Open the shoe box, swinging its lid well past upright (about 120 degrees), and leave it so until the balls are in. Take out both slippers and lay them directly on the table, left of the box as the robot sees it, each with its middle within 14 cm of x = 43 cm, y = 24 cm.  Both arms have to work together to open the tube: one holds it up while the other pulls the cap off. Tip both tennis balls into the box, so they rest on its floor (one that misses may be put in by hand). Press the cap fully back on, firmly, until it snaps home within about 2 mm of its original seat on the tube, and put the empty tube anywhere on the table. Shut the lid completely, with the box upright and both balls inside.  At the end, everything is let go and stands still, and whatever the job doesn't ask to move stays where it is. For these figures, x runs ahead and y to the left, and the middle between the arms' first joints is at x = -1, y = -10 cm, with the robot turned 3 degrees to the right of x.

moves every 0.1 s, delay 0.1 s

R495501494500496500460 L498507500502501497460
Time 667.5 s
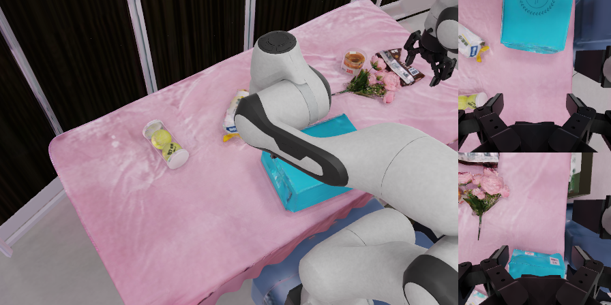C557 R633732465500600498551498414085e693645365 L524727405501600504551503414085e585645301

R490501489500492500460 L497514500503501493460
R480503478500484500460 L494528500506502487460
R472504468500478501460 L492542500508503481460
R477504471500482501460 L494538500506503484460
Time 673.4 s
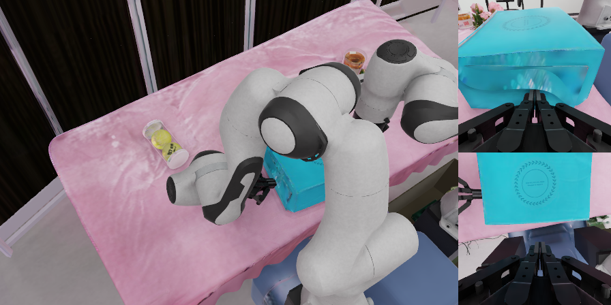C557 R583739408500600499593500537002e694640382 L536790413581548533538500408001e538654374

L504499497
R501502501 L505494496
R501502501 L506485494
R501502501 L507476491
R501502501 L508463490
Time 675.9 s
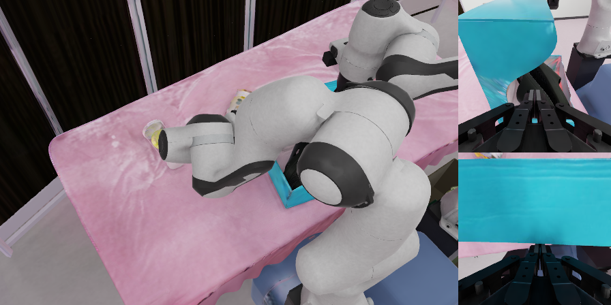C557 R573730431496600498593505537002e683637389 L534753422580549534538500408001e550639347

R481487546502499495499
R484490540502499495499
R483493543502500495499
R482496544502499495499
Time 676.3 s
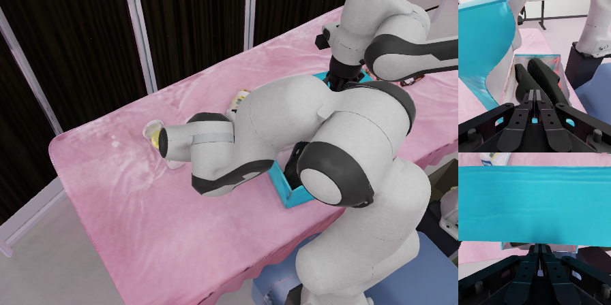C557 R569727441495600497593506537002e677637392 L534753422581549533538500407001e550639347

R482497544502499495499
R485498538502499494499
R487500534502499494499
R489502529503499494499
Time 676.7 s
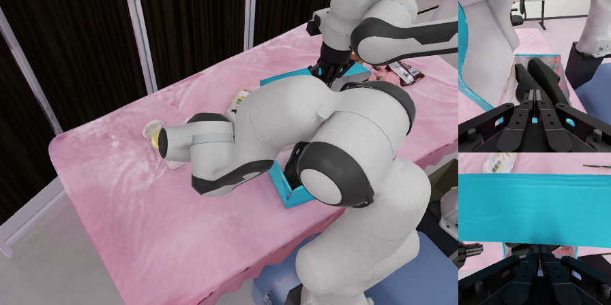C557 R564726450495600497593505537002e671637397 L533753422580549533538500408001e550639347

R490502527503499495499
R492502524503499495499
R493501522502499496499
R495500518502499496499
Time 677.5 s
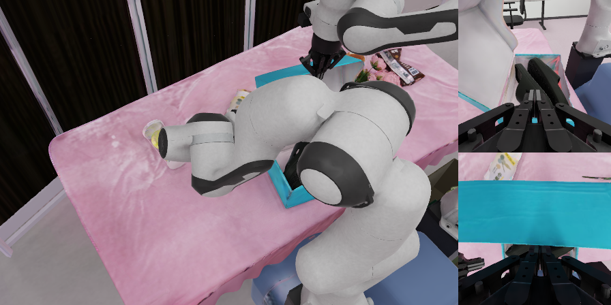C557 R561727458496600497593505537002e664637401 L533753422580549533538500408001e550639347

R496502515503499496499
R498501513503499496499
R499501511503499496499
R499500510503499496499
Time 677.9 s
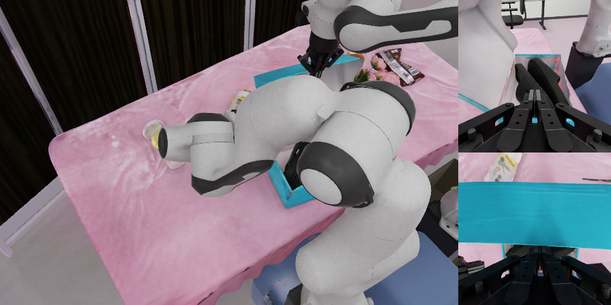C557 R560727459496600497593505537002e663638402 L533753422580549533538500408001e550639347

R499500510503499496499
R499500510503499496499
R499500508502500496499
R499500504501501497499
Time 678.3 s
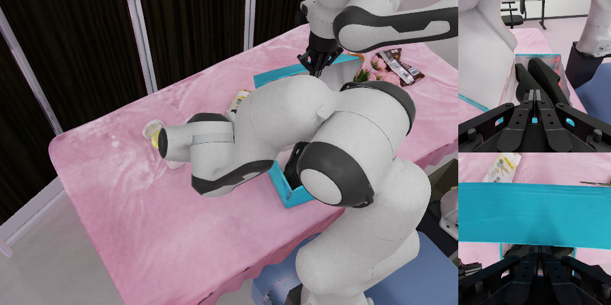C557 R560727461498600499592502539002e662638403 L533753422580549533538500408001e550639347

R499500502
hold
hold
R501499497
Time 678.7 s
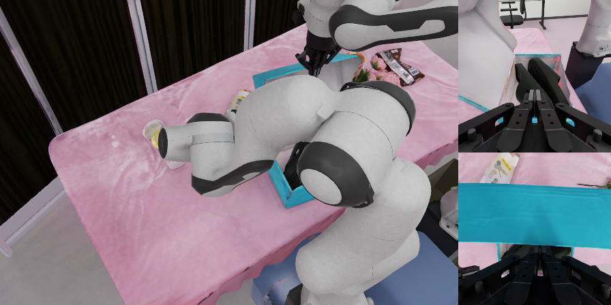C557 R560727462500600499592500539002e661638404 L533753422580549533538500408001e550639347

R501499497
R501499497
R501499498
R501499499
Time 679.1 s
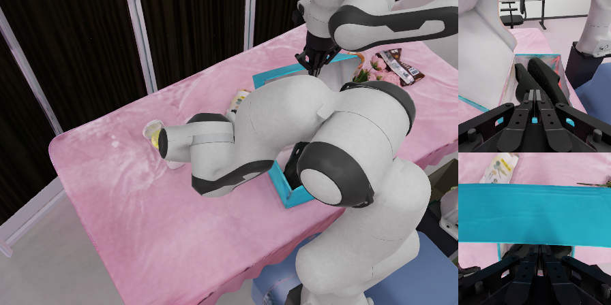C557 R559727462500600500593500538002e661638404 L533753422580549533538500408001e550639347

R502499499
R502499500
R502499499
R502499499
R502499499
R502499499
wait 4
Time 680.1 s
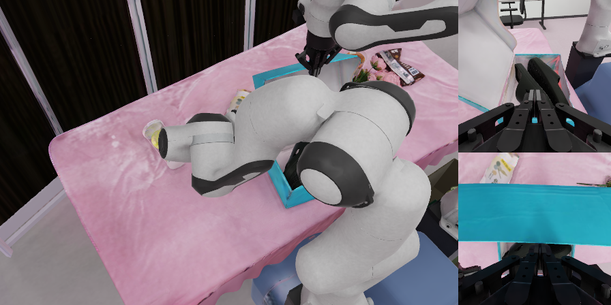C557 R560727462500600500593500538002e661638403 L533753422580549533538500408001e550639347

R501502499
hold
hold
hold
hold
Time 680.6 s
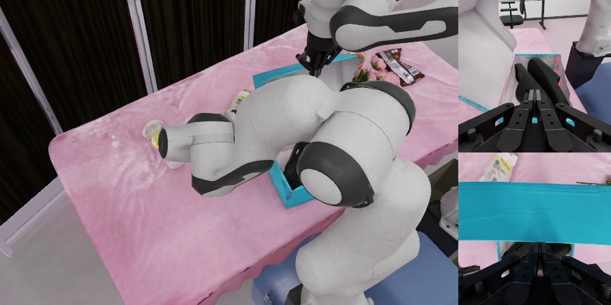C557 R560727462500600499593500538002e661638403 L533753422580549533538500408001e550639346

hold
R501495500498503502499 L508500500498498503540
R503490499496506504499 L516500500497496506540
R507482497492511507499 L531500501495493511540
R509475494489515509499 L544498501493491514540
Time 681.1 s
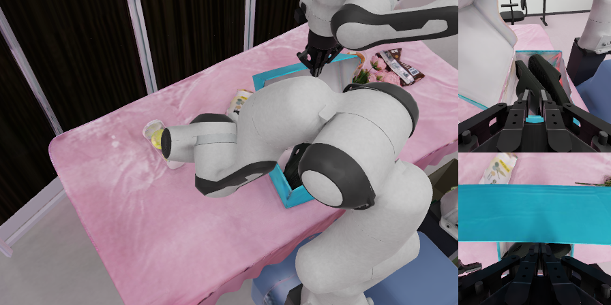C557 R561725462499600499594502534002e663638402 L535756422577555534540501408027e553639342

R509476492488514509499 L544494500494491513540
R512474492487516510499 L547494498494490514530
R513473491486518511499 L546497498493488516518
R509481491488514509499 L533498498494490512507
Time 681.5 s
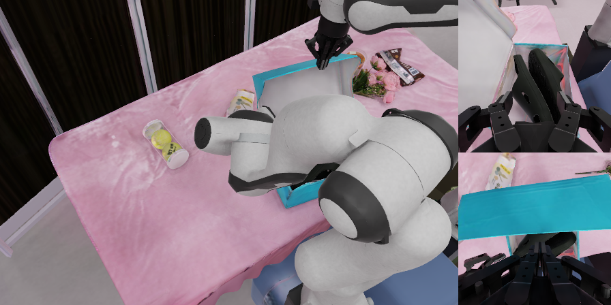C557 R564718462489599491597512519002e668637400 L548757424564568536548502412068e560637328

R513481493487515509540 L535501500494489513500
R515482494485517511540 L536504502493487515500
R519483497484519512540 L541508504492485518500
R523484500483520513540 L548509505492485518500
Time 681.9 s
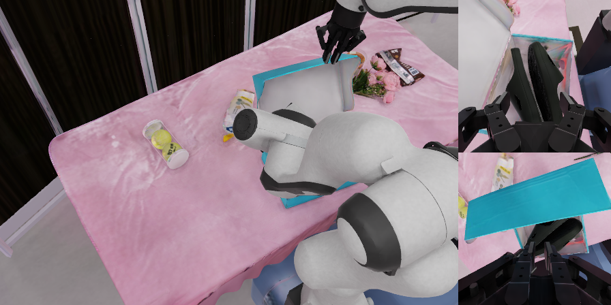C557 R569712462479596483598521502027e674637397 L558760424547581535555504417068e567638317

R518487498487515510540 L538505504495488513500
R519489499486516511540 L536506503495488513500
R520490500485518512532 L534508504494487515500
R523490502484519513519 L537514506493486517500
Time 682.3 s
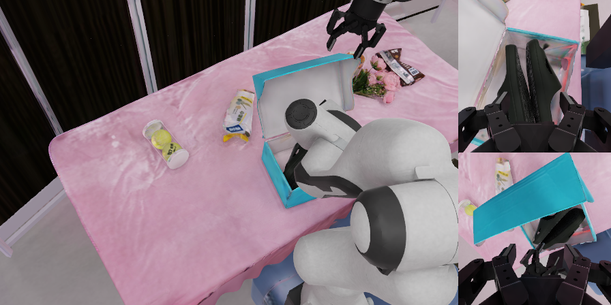C557 R577710464468592477594529483079e681637393 L570762426529589534563510423068e573639314

R526490505484520513507 L541520507492486518500
R520490503488516511500 L531520507493489513500
R520489503487516512500 L522523508493490511500
R520488503486518513500 L514524510493491509500e524498539
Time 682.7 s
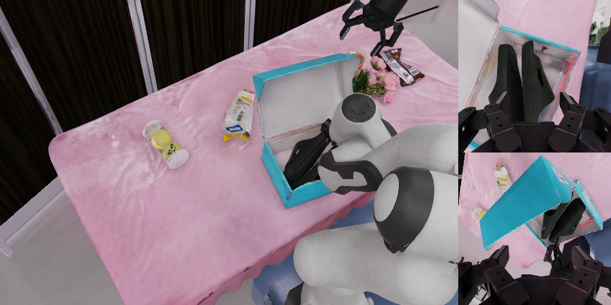C557 R585708467456586474587534463085e686638390 L581766426509594532568518429068e580639316

R524487506485520515500 L509518511494493505500
R528487508484521515500 L508512511496495501500
R529486509484522516500 L506507509497496499500
R529485509484522516500 L505505507498497498500
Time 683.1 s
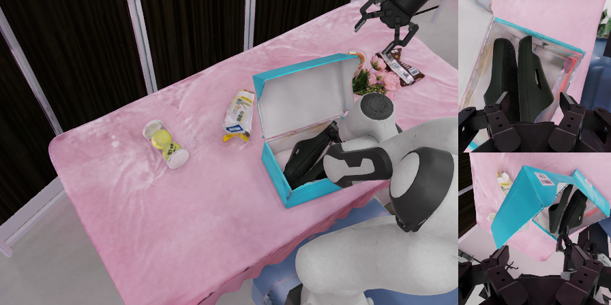C557 R595707471442577474573536443085e692639386 L582770427502596529569520431068e585639321

R528485508484522516500 L505504506498497498500
R525485508485521515500 L506504505498497498500
R517486505488516513500 L505504505498498498500
R513487504490513512500 L504504504
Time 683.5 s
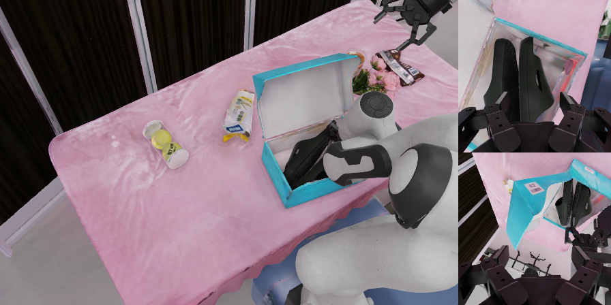C557 R604705474429567478556534425085e697641381 L583770428502596528571518432068e585639323

R510487504491512511500 L502503502
R509488505491511510500 Le505501502
R508488506492510510500 Le507502498
R506488506494509509500
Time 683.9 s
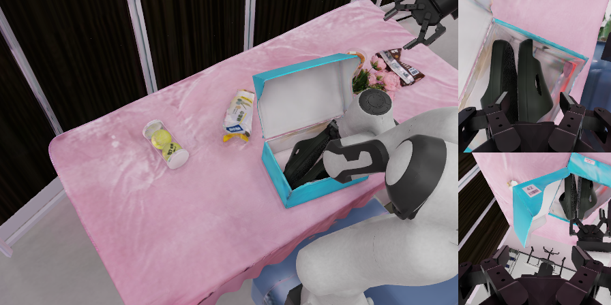C557 R609704475424562481547532417085e699642377 L583771429503596527571517432068e585639326

R505488505494508509500 L500498499
R504488505494508509500 L500497498
R504488505495508509500 L499497498
R504489505495507509500 L499497498
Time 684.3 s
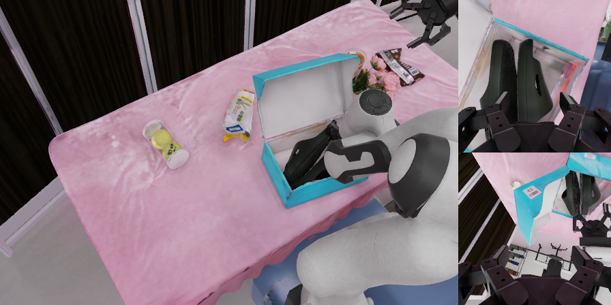C557 R611703476421559483540530414085e700643376 L584772429503596527572516433068e585639326

R502489505496506508500 L499497498
R500490504497504507500 L499497499
R497490504498503506500 L499497499
R496490503498503506500 L499498499
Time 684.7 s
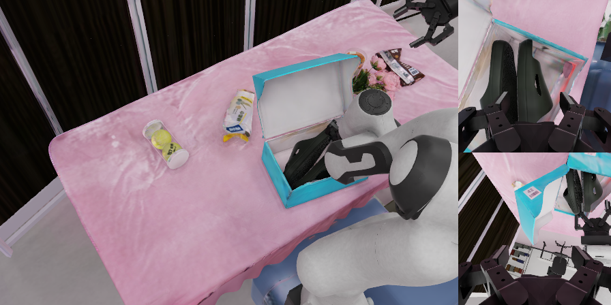C557 R613703477419557484538529412085e701644375 L584771429504596527571517432068e586639325

R496490503498503506500
R496490503498503505500
R497492503499502504500 L499502499
R498495503499501503500 L499502498
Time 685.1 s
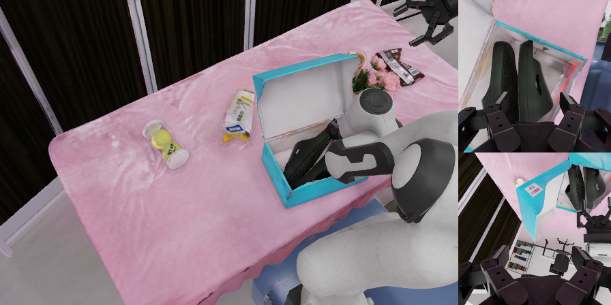C557 R612701477417554485535529411085e701644375 L584770429503596527571517432068e586639324

R499497502 L499502498
R499499501 L499502499
R498500500
R497500500
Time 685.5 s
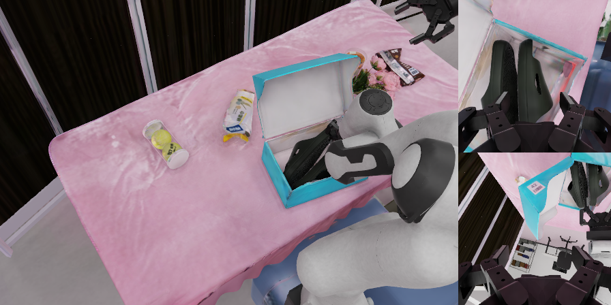C557 R613700477416553486533529410085e701644375 L583771429503596527571517432068e586639324

R498500500
hold
hold
hold
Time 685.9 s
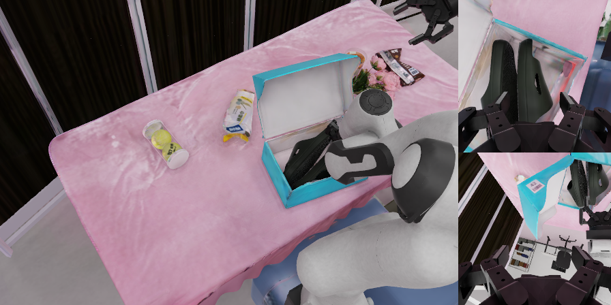C557 R612700477416552485534529411085e702644375 L583771429503596527571517432068e586639324

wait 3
L499510504500499500500
L498520508500498500500
L499535512
L501546515499497499500
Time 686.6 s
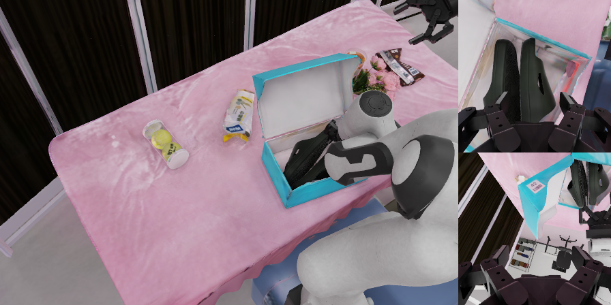C557 R612700477416552485534529411085e702644375 L581773430501596529571520433068e585639330

L505547514498497498500
L508539512497498495500
L510526510498498493500
L509514511500498493500
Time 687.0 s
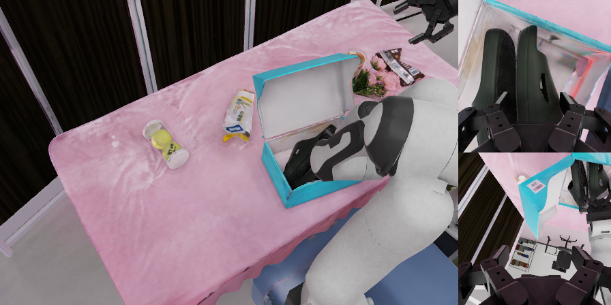C557 R612700477416552485534529411085e702644375 L581786431498596527571520433068e579639347

L508507511501498495500
L508505509501499497500
L507503508
L506502507e501502508
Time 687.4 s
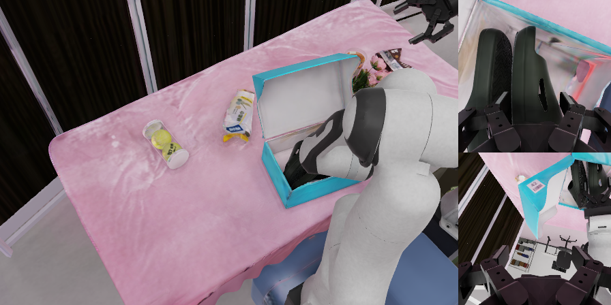C557 R612700477416552485534529411085e702644375 L582787433501596527572518433068e574639353

L504501505
L502501504
L501500503500499499460
L502499503500499499460
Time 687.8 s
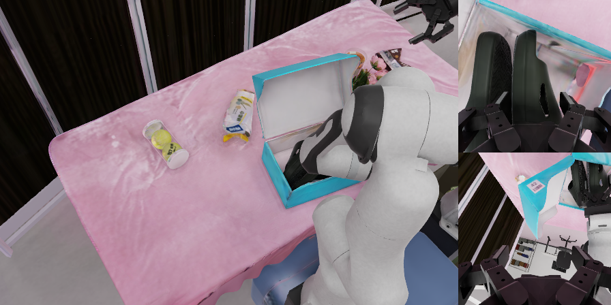C557 R612700477416552485534529411085e702644375 L582788434502596527573518434066e573640354

L502499503500499499460
L501499502500500500460
L500499503500500500460
L500499503500500500460
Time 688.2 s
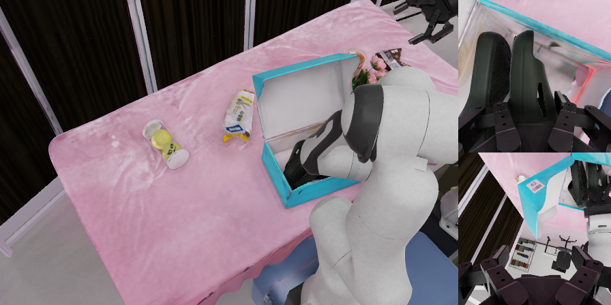C557 R612700478416552485534529411085e701644375 L582788434502596527573517434053e573640355

L500499503
L500499502
hold
hold
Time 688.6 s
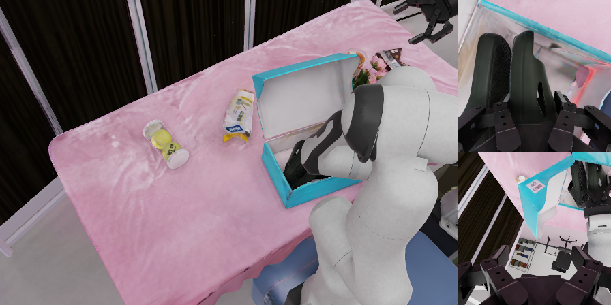C557 R612700478416552485534529411085e701644375 L583788434502596528573517434053e573640355

L498494502499501498490
L496489500500500500490
L493478499
L492456498e417494452
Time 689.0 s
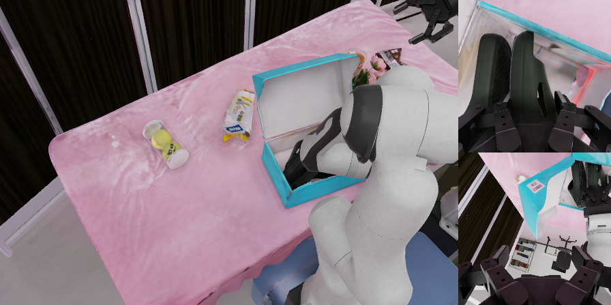C557 R612700478416552485534529411085e701644375 L583787435502596526572517432053e569639352

L492434498e393499426
L494414499502498498490e381507406
L497423500504498497490e398510417
L500420498505498495490
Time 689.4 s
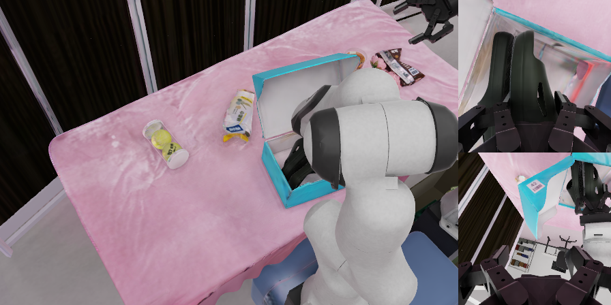C557 R612700478416552485534529411085e701644375 L580772436498597524572518433053e552639340

L489434490504499495490
L477444485503501497490
L465463483503503499490
L458479482503503499490
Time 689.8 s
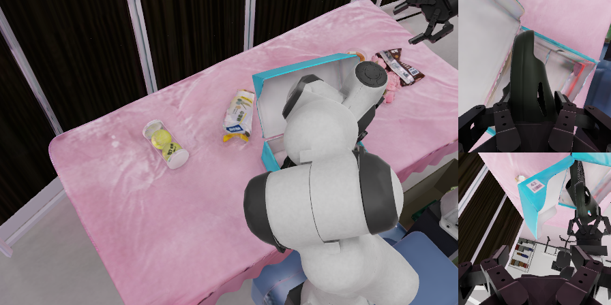C557 R612700478416552485534529411085e701644375 L574754434501597525573516434053e533645320

L456492481502503499490e467533450
L472500483502503499490e474526466
L474503483502503498490
L474503483502504498490
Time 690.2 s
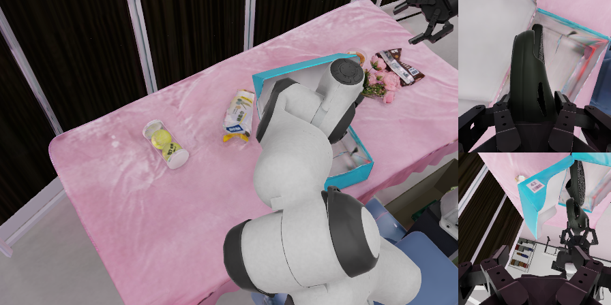C557 R612700478416552485534529411085e701644375 L561752430501597526572517433053e526652308

L466503482502504499490
L475503485502503499490
L473502484503503498490
L472502482503504498490e485534462
